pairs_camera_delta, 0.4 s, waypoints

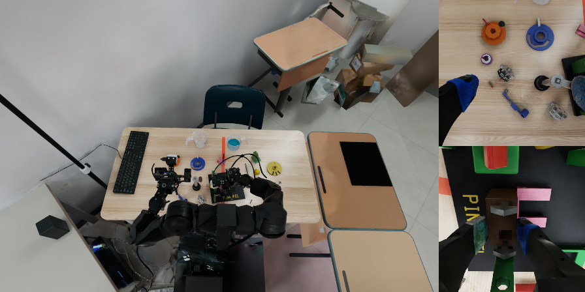R 35 241 1276, -19 51 84, -15 -86 49, 26. L -206 114 1094, 2 -21 98, 100 4 -1, 92. Camera 1268, 2 -50 -87

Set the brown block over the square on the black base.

R: position x=+0 y=+1 z=+2 rotation rx=+0.0 ry=+0.0 rz=-0.2 grip=-26 | L: position x=+0 y=+0 z=+0
